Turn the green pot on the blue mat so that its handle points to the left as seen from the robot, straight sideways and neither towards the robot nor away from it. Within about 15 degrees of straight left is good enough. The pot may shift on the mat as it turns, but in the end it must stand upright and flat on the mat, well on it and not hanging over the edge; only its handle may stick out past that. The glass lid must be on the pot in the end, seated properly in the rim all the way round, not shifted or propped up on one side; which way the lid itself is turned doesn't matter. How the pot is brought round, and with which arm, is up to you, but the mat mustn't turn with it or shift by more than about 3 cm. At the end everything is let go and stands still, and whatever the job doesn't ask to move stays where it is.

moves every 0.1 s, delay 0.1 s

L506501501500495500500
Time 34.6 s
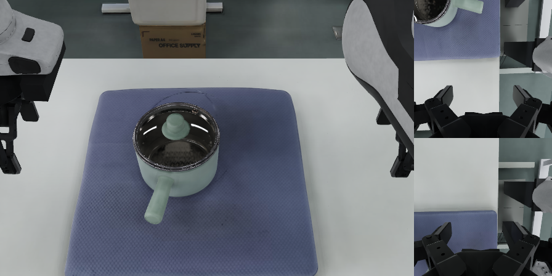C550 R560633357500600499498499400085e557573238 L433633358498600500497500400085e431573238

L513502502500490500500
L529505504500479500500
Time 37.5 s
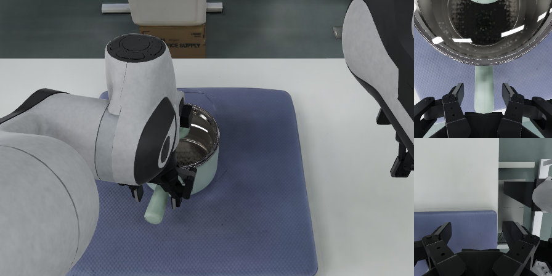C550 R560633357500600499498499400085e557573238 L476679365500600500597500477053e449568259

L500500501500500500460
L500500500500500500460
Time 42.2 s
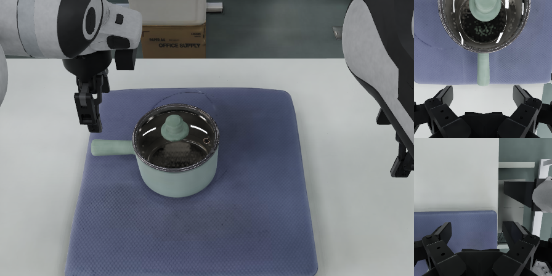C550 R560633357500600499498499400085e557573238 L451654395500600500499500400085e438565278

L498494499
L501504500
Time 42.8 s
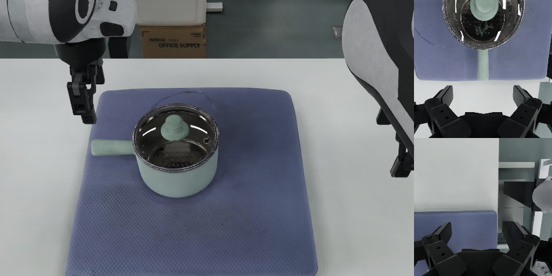C550 R560633357500600499498499400085e557573238 L450650395500600500499500400085e438565277

hold
hold
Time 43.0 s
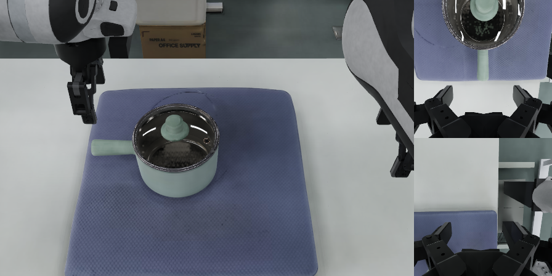C550 R560633357500600499498499400085e557573238 L450650395500600500499500400085e438565277

hold
hold
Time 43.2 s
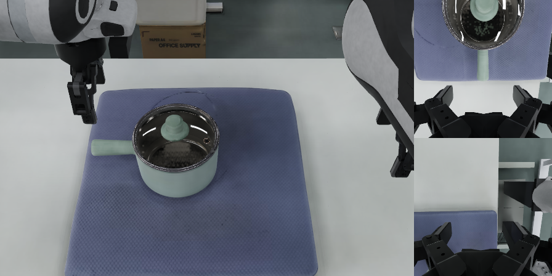C550 R560633357500600499498499400085e557573238 L450650395500600500499500400085e438565277

hold
hold
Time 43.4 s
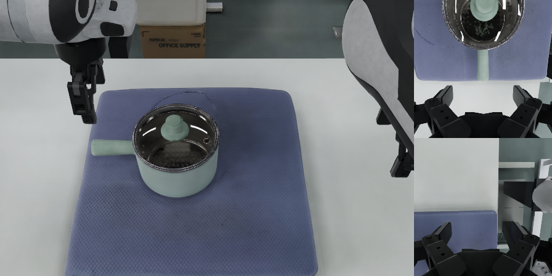C550 R560633357500600499498499400085e557573238 L450650395500600500499500400085e438565277

hold
hold
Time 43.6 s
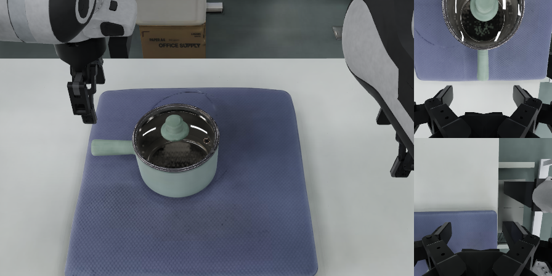C550 R560633357500600499498499400085e557573238 L450650395500600500499500400085e438565277

hold
hold
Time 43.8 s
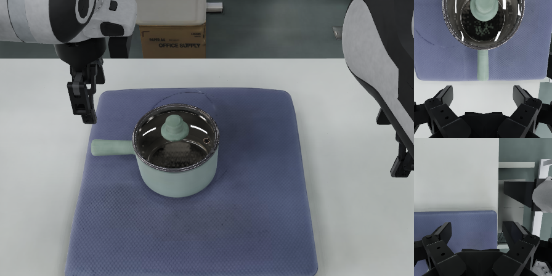C550 R560633357500600499498499400085e557573238 L450650395500600500499500400085e438565277

done
